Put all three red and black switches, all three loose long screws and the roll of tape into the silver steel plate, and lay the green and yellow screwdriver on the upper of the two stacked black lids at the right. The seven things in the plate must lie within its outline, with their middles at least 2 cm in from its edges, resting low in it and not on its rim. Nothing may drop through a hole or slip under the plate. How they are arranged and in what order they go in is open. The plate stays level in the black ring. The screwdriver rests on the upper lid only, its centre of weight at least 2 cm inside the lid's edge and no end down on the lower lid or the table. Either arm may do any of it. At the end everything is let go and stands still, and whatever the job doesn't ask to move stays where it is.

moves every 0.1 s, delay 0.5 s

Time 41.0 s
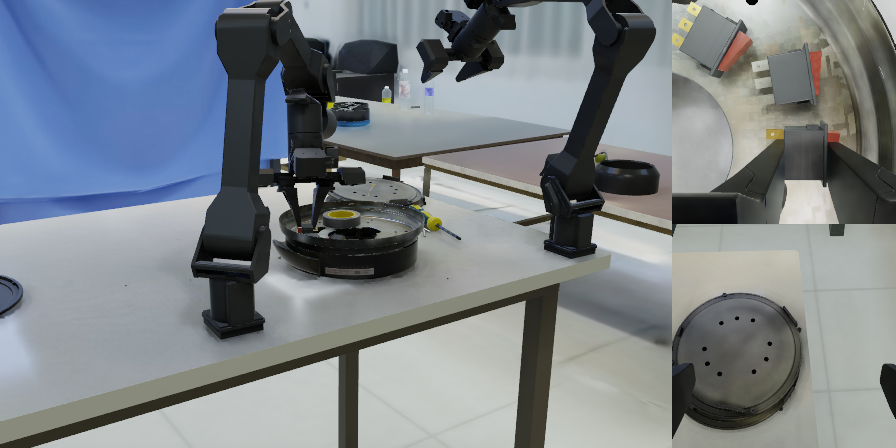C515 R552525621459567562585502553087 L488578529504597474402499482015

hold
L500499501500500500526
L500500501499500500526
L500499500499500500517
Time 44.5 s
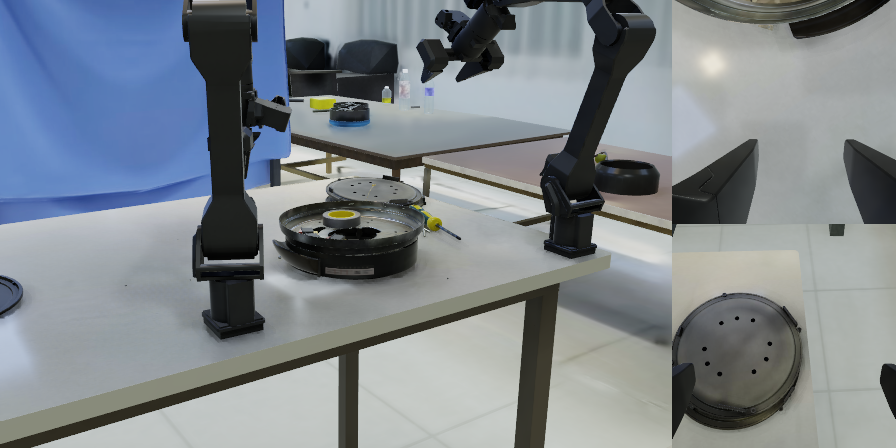C515 R552525621459567562585502553087 L460556526502600510513509401040

L487494491506474498500
L489496492506477498500
L491497493505481498500
L493497494504485499500
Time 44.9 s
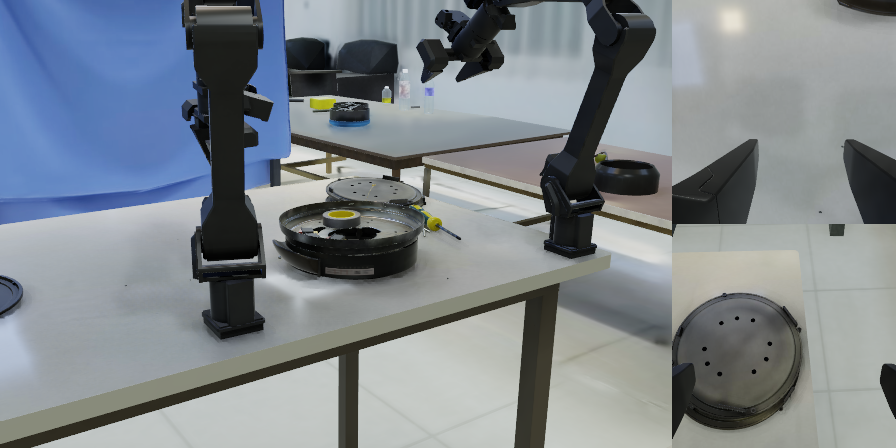C515 R552525621459567562585502553087 L453552522496598519556518419040

L495497496503489499500
L497499497502493499500
hold
hold
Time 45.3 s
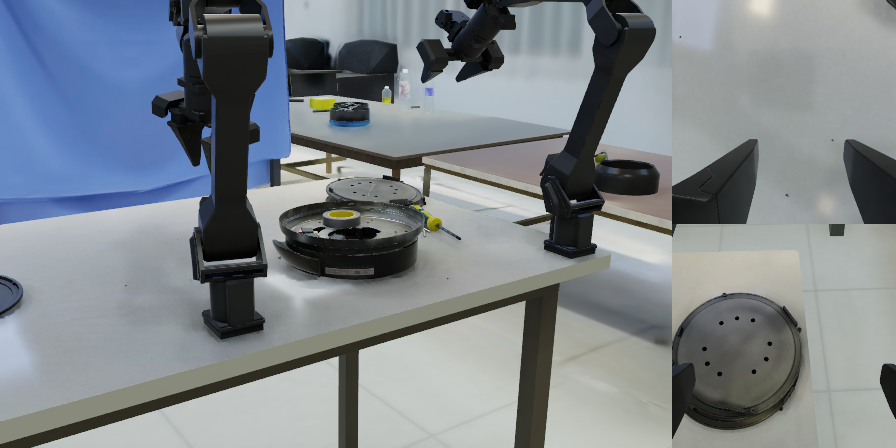C515 R552525621459567562585502553087 L449550519491596525579522443040

hold
hold
hold
R497502497498500501500
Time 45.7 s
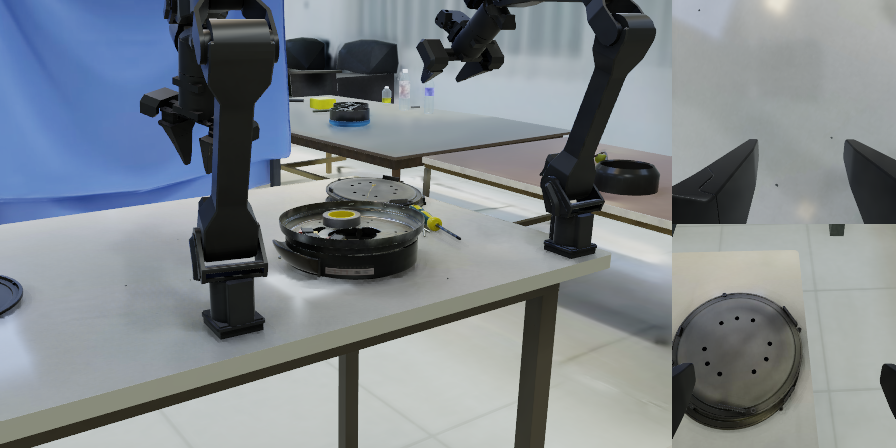C515 R552525621459567562585502553087 L447550518489596526585523453040

R490508488494500502500
R481516476489499504500
R475525464484499504500
R473529455480500504500
R474530448478501502500
R479530444478501500500
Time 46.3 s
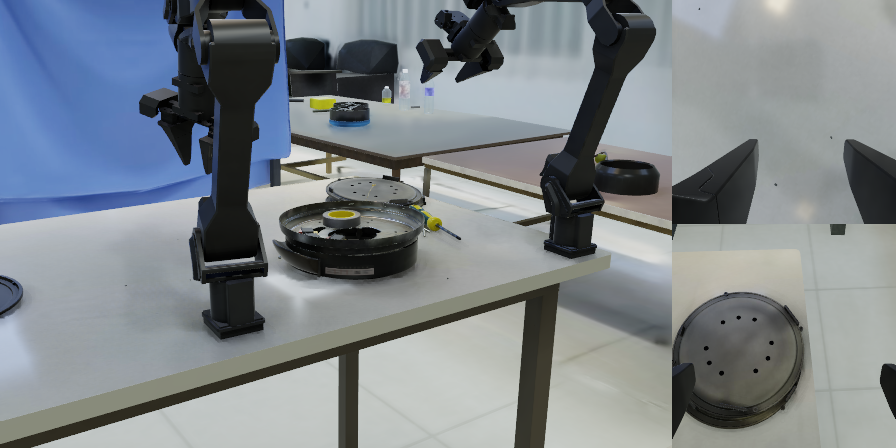C515 R550526619459569560584504553087 L447550518489596526585523453040

R485529444479502498500
R491526448481503497500
R495522455484503496500
R498516466488503496500
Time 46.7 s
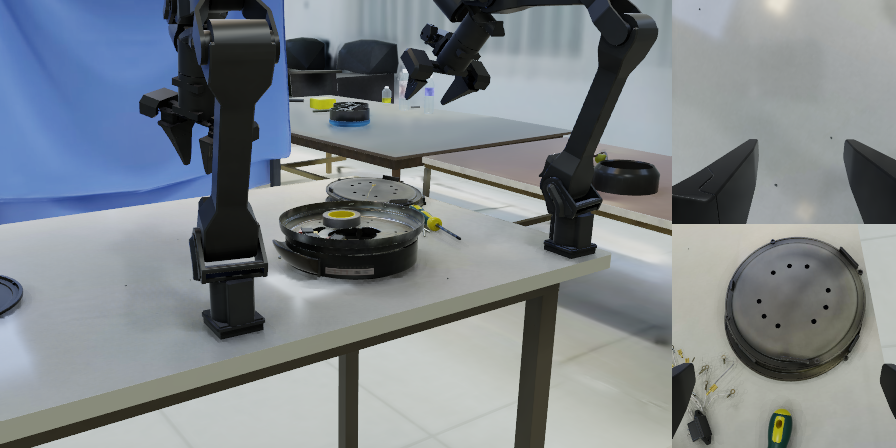C515 R540536601456580541584521550087 L447550518489596527585523453040

R500509479493502497500
R501504491
R501501498
hold
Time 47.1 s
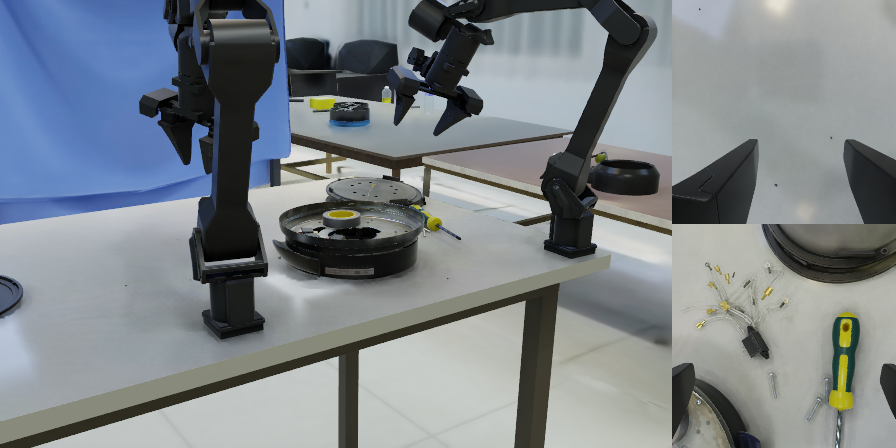C515 R536547580461590521587528539087 L447550518489596527585523453040

hold
hold
hold
R499508504500500497500
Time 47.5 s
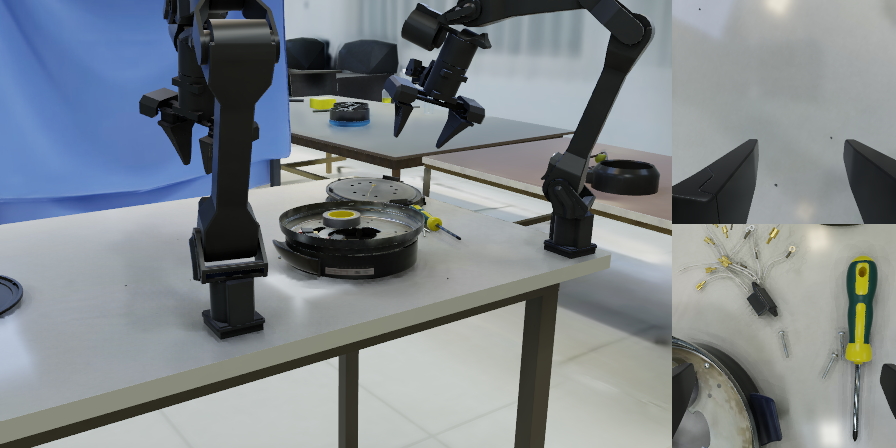C515 R537549575464592517589528536087 L447550518489596527585523453040

R501532512499500489500
R505558519498500481500
R512572521496499476500
R518568517496499477500
R515546510497499485500
R507520503498500494500
R502504501
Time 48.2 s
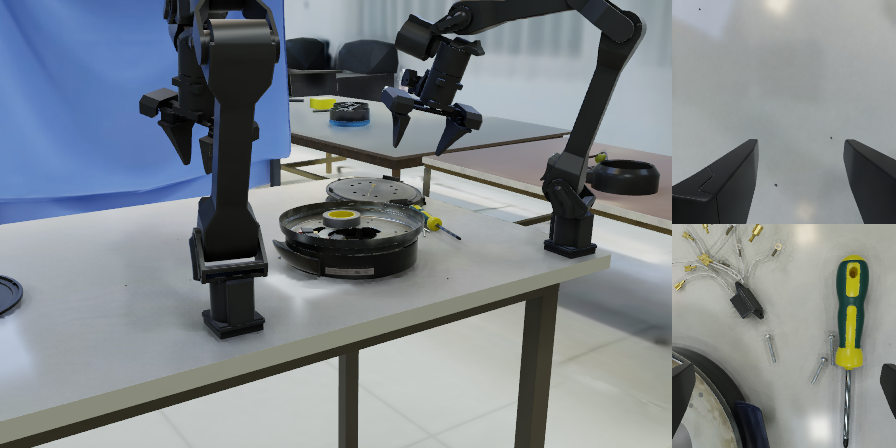C515 R537560579477596515592517536087 L447550518489596527585523453040

hold
hold
hold
hold
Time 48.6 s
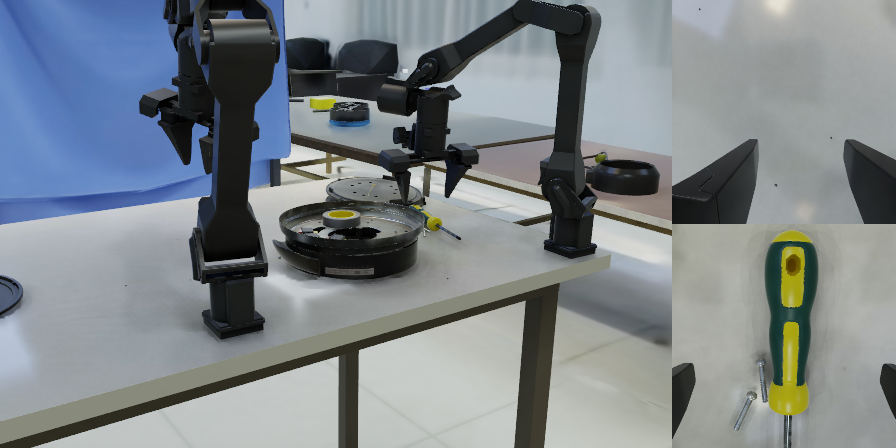C515 R543579584498599511593498537087 L447550518489596527585523453040

R500503500500500499460
R500505501500500500460
R500507502500500500470
R500507502500500500492
R500507501501500499509
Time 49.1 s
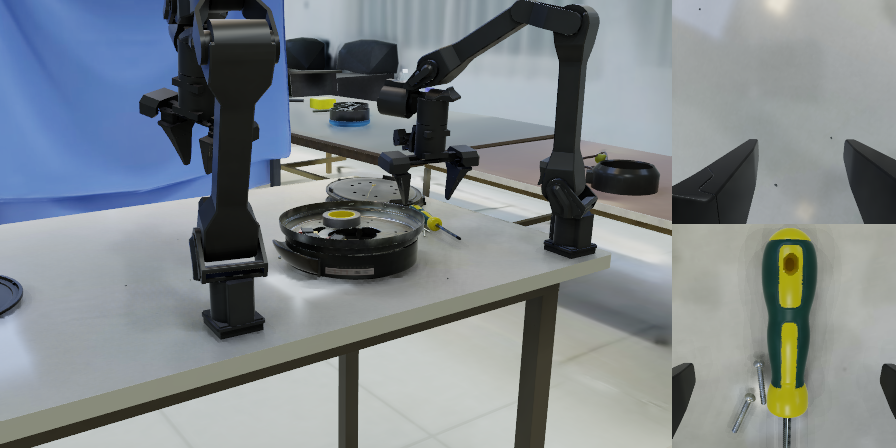C515 R543579584498599511593498536087 L447550518489596527585523453040

R500507501
R500507501
R500507501
R501505500
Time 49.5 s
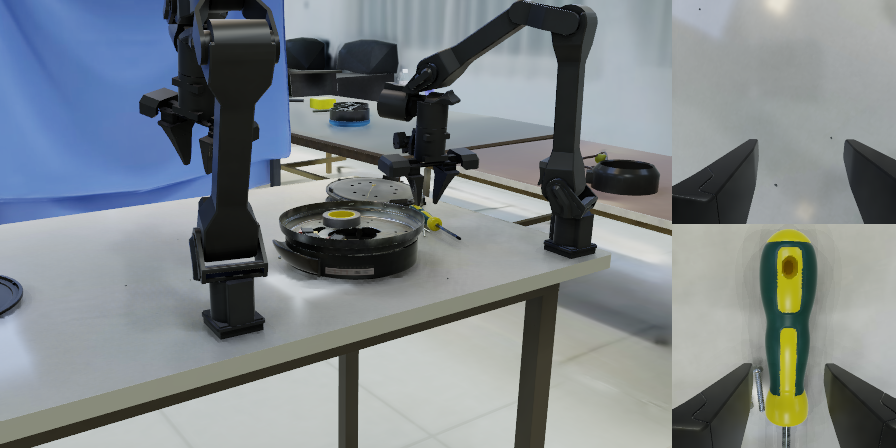C515 R543581584498599511593498536044 L447550518489596527585523453040

R500504500
R500504501
R500505501
R500505500
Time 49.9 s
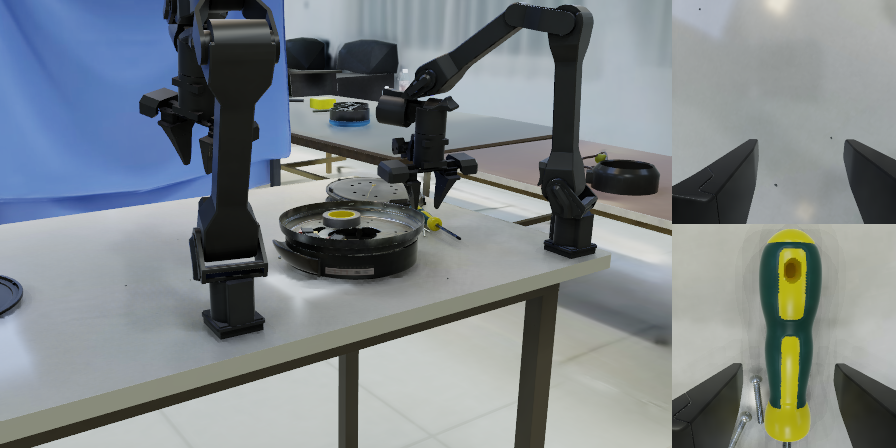C515 R543584584499599511593497537042 L447550518489596527585523453040

R500505500
R501504500
R500504501
R500504501
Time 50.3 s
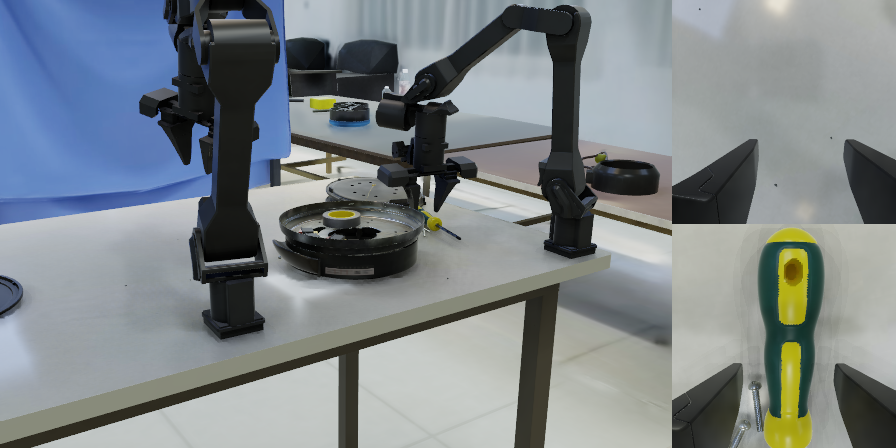C515 R543585585499599511593497536042 L447550518489596527585523453040

R500505501
R500505501
R500505501
R501504500
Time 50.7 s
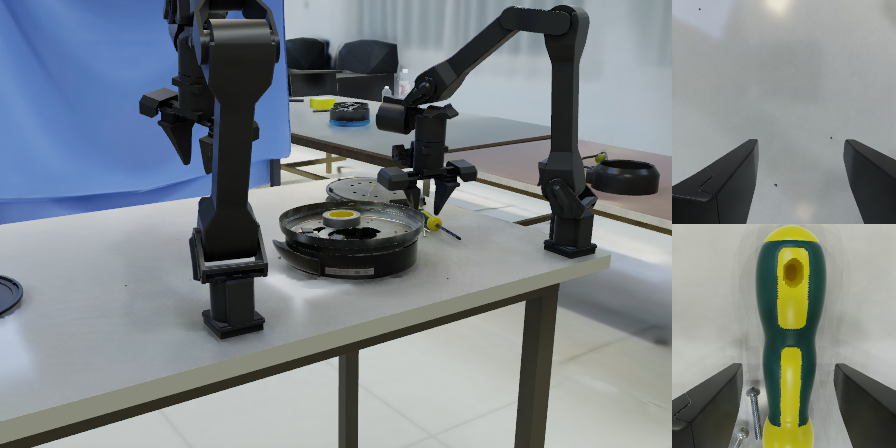C515 R543587585499599511593497536042 L447550518489596527585523453040

R500502500
hold
hold
hold
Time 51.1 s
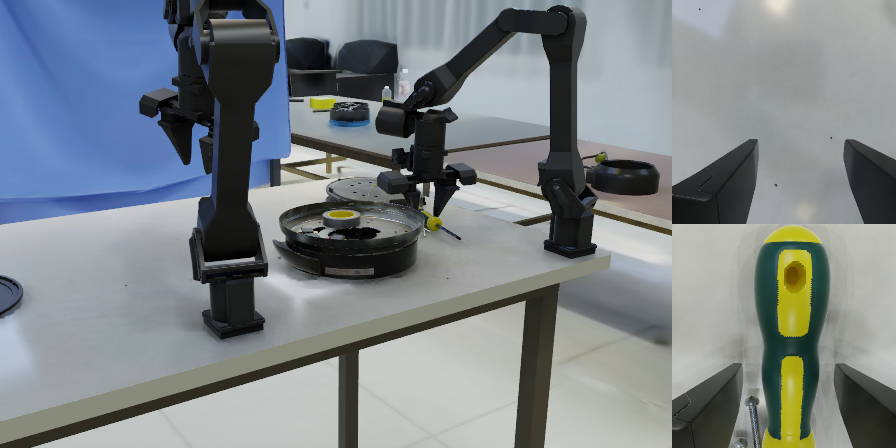C515 R543589585499599511593497536042 L447550518489596527585523453040

R500500500500500500467
R500500500500500500467
R500500500500500500481
R500500500500500500485
R500500500500500500485
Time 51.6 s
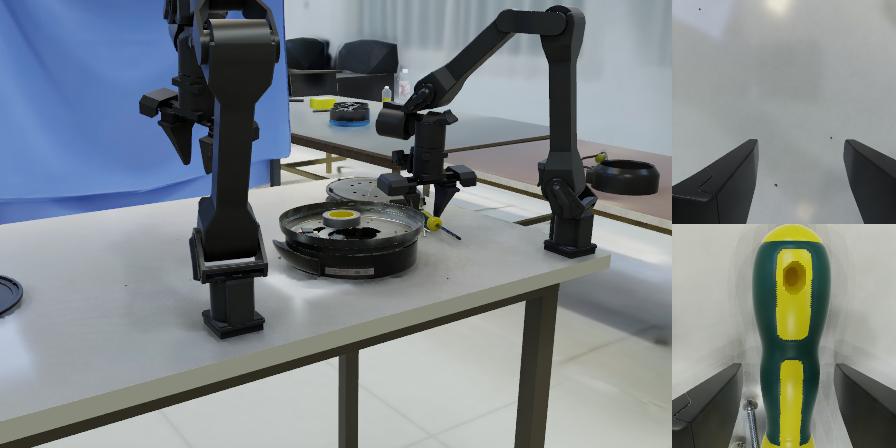C515 R543589585499599511593497536042 L447550518489596527585523453040

R500501500500500500485
R501479498
R502459494
R498450504501505501490
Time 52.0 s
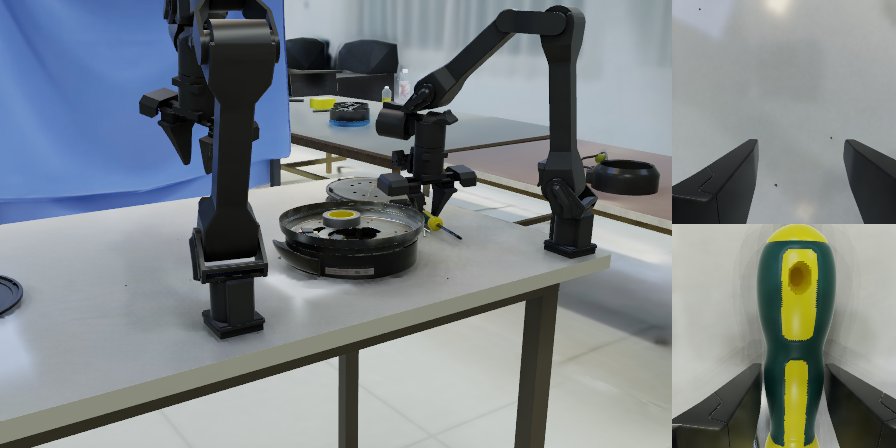C515 R543589585499599511593497536024 L447550518489596527585523453040

R495453514501508502490
R490457527503513503490
R487462533503514503490
R486465536503516503490
R487464536503516503490
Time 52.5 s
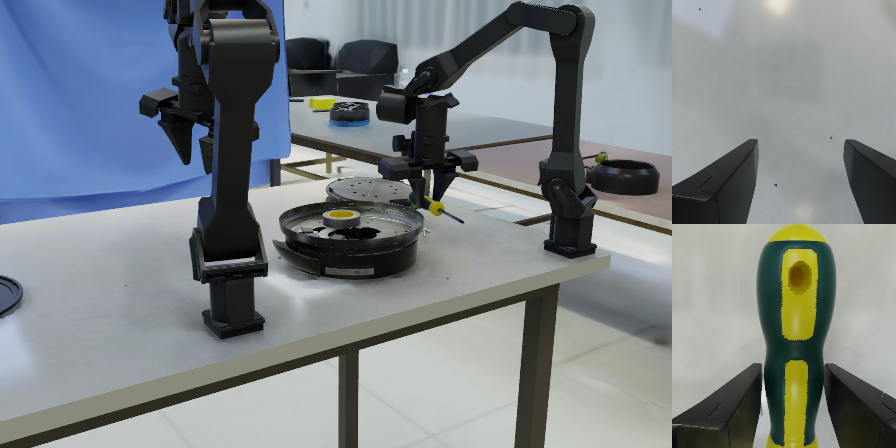C515 R543577584499599511593497536024 L447550518489596527585523453040

R492478521502509502490
R497493507501503501490
hold
hold
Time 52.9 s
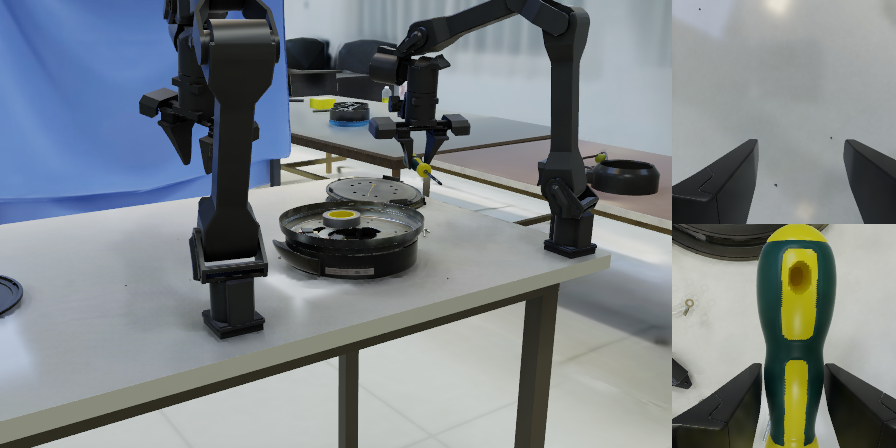C515 R537561597497599516599500517024 L447550518489596527585523453040

hold
hold
R498500504
R493500513
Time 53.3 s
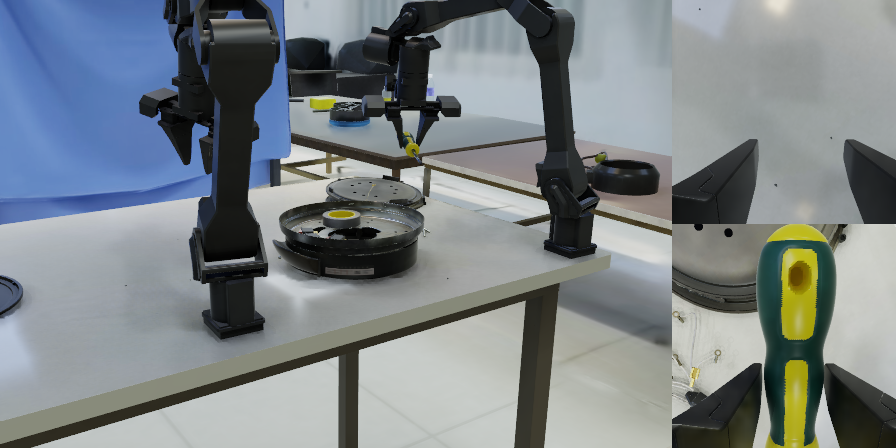C515 R535556602498598518600501508024 L447550518489596527585523453040

R485502524501500501490
R479505535
R476510543
R476514549501500501490
R479519551502500501490
R482523550
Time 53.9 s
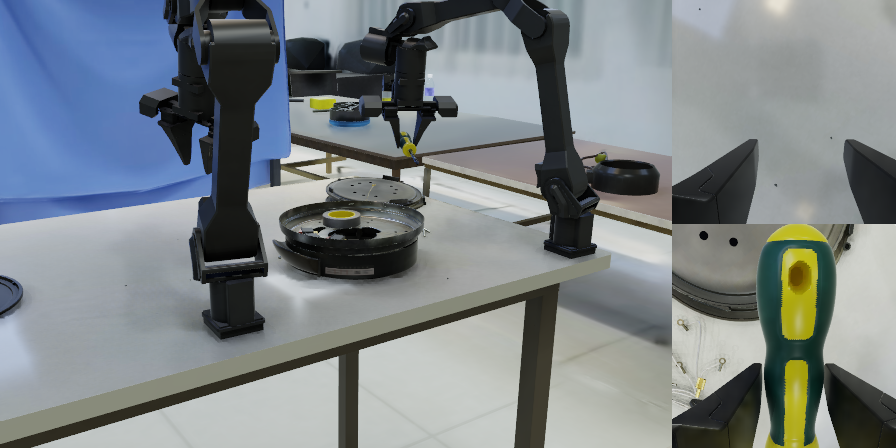C515 R532557607497598518600501508024 L447550518489596527585523453040

R486524546501500501490
R490522539
R495519530501500501490
R497512518
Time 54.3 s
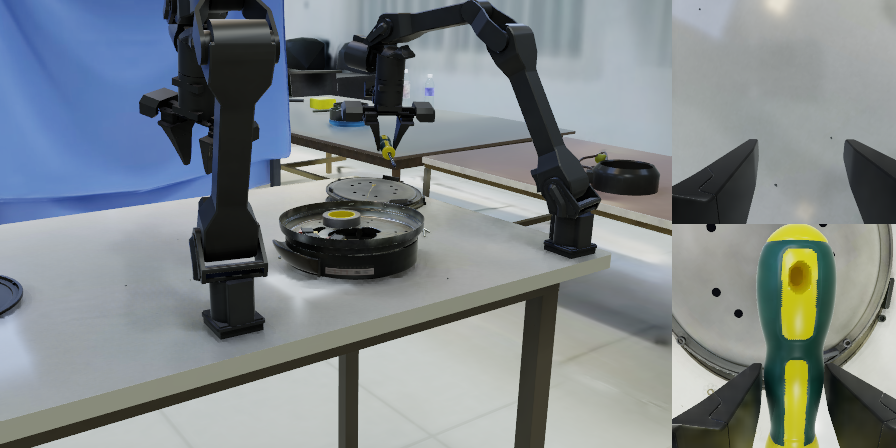C515 R523563625496598519600502508024 L447550518489596527585523453040

R499505507
hold
hold
hold
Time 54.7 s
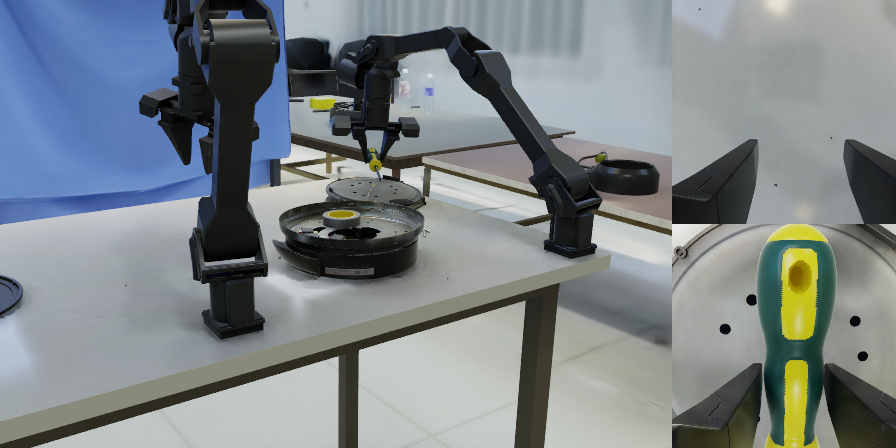C515 R519573641495598520600503508024 L447550518489596527585523453040

hold
hold
hold
hold
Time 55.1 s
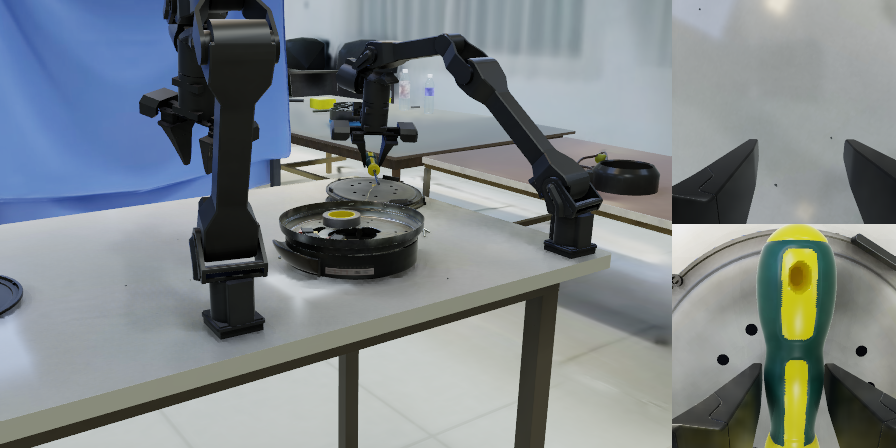C515 R518574643495598520600504508024 L447550518489596527585523453040

hold
R500504500500500499490
R501506499499500498490
R501508499
R500507499499499499490
R500506499
R500506499499499499490
R500506499
R500505500
R501505500
R500504500499499499490
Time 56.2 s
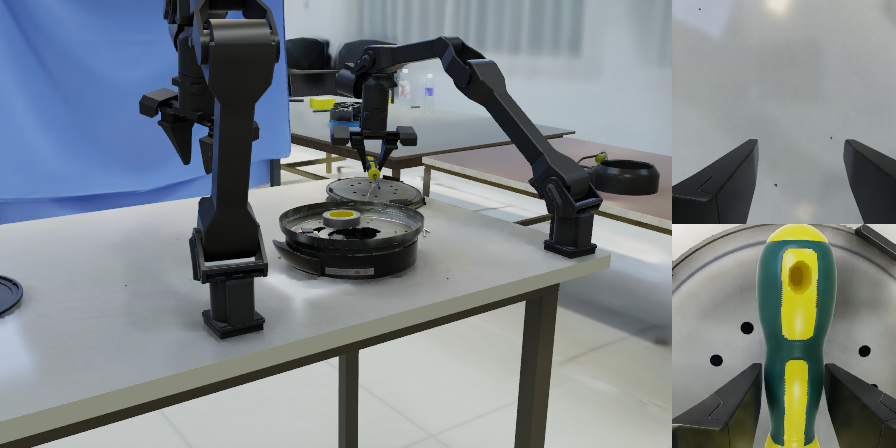C515 R518577642496598519600502509024 L447550518489596527585523453040

R500505499
R500504500
R500505500
R500504500
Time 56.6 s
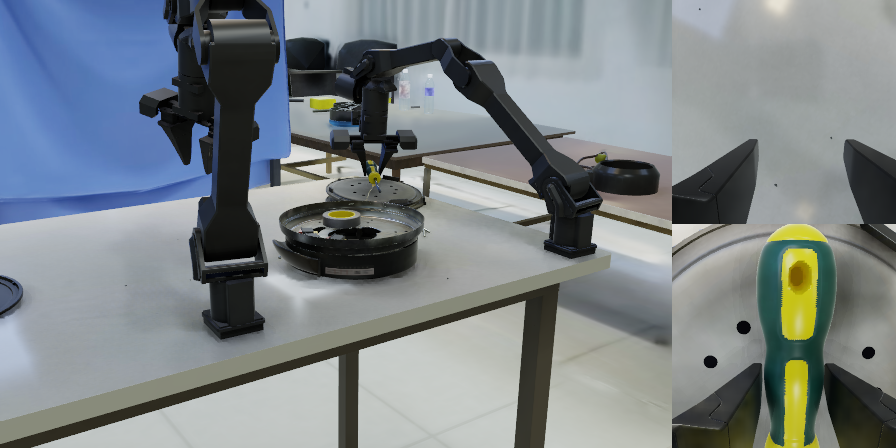C515 R519579642497598518600501509024 L447550518489596527585523453040

R500505499
R500505500
R500503500
hold
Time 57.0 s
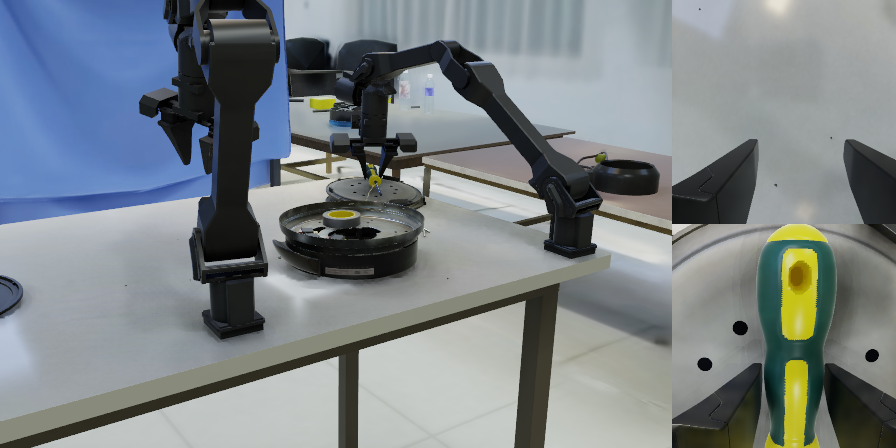C515 R519581642498598517599501510024 L447550518489596527585523453040

hold
hold
hold
R500500500500500500521
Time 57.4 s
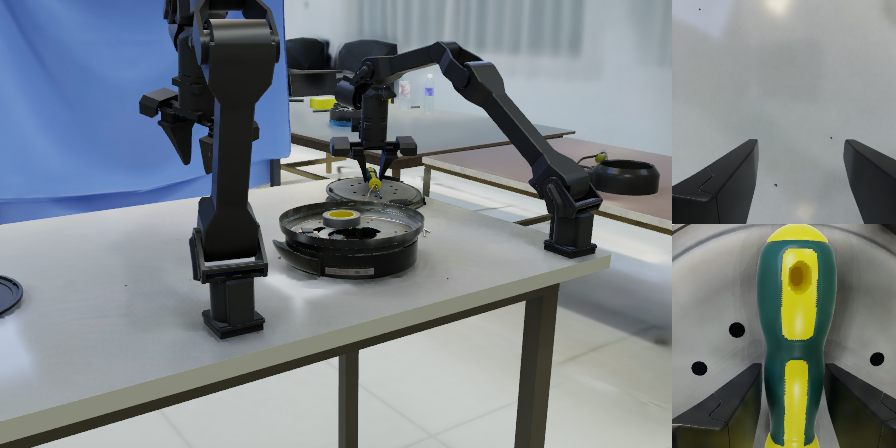C515 R519583642498598517599501510024 L447550518489596527585523453040

R500500500501500500521
R500499500501500500517
R499498499
R501475495501500501500
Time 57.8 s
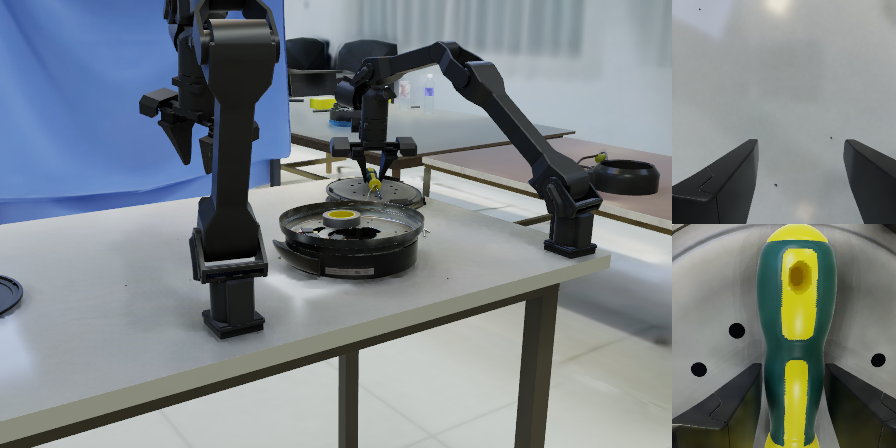C515 R519583642498598517599501510024 L447550518489596527585523453040

R503454490503500503500
R504443484503501505500
R505445479501502505500
R508453470497503506500
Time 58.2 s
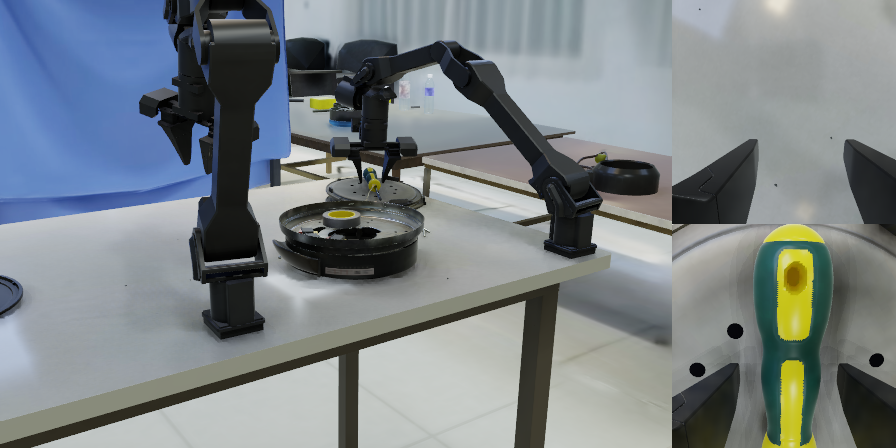C515 R519582642497598518599501510044 L447550518489596527585523453040

R510457462494504508500
R511460458492505508500
R511461458491505508500
R507476475495503505500
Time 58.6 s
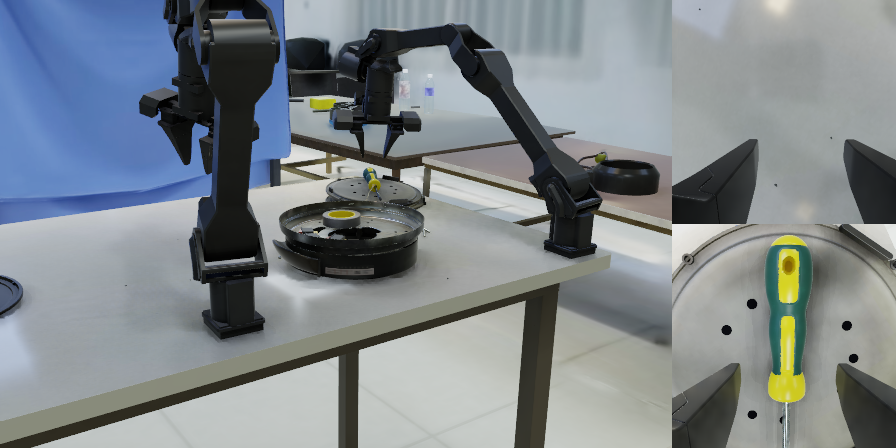C515 R520563637493598520599505509044 L447550518489596527585523453040

R503492491
hold
hold
hold
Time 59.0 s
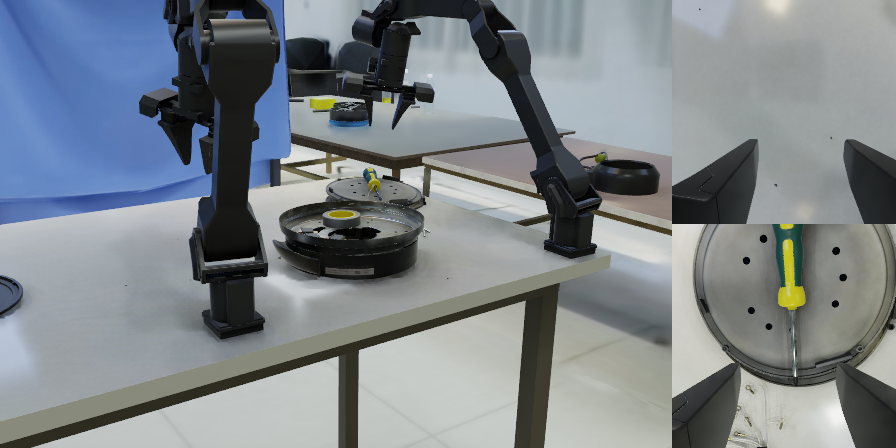C515 R524545621484598512599516502044 L447550518489596527585523453040

R499502499
R498506495499500499500
R497512488497500499500
R496518483496500498500
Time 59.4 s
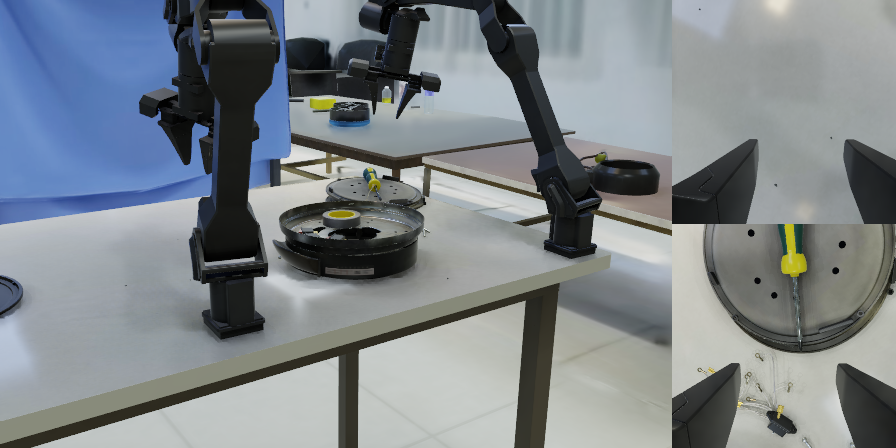C515 R524543619482598510598518500044 L447550518489596527585523453040

R496524477495500498500
R497528471494500497500
R500532466493500497500
R503535463493500496500
R506536460493501496500
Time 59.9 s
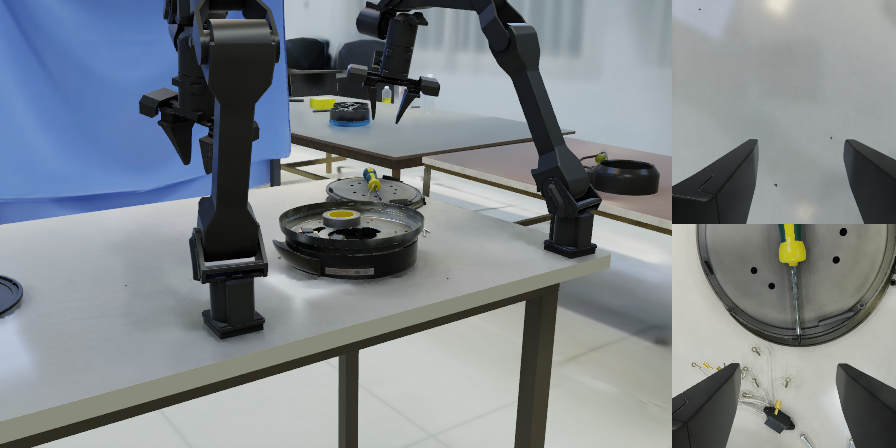C515 R524547615484598508599516500044 L447550518489596527585523453040

R510537458494501495500
R514537457494501495500
R518537458494500495500
R521534460494501495500
